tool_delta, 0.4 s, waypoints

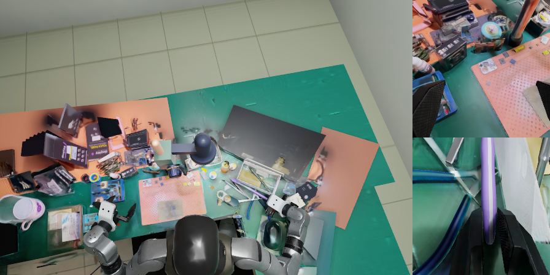R 262 1111 103, -55 69 48, 52 -16 84, 12. L -293 976 81, 31 57 76, 94 -7 -33, 82. Camera 1127, 1 95 32, 100 -1 0

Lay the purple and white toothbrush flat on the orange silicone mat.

R518495490501500500488
